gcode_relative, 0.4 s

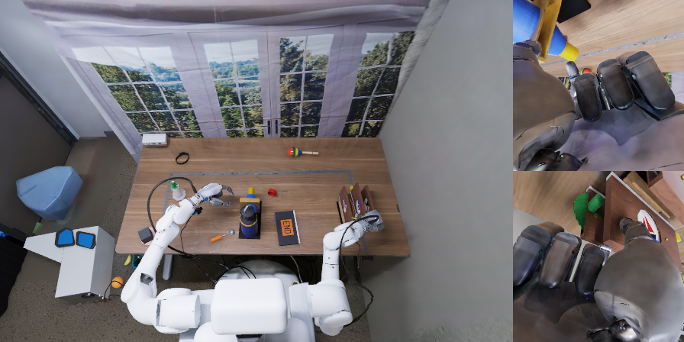R 407 -547 119, 34 -4 -94, 2 100 -3, 9, tips -39 -159 223, -38 -176 223, -17 -149 123, 4 -150 118, 19 -160 112. L 532 91 159, -7 -57 -82, 99 -13 0, 38, tips -71 136 224, -70 183 225, -35 144 125, -13 145 122, 3 153 113. Camera -113 -18 1442, 53 -2 -85, -7 -100 -2

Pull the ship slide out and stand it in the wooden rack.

T1 G91 G1 X-0.2 Y-0.3 Z-9.1 A0.0 B0.0 C0.0 S0.0
T2 G91 G1 X0.0 Y0.0 Z0.0 A0.0 B0.0 C0.0 S39.9
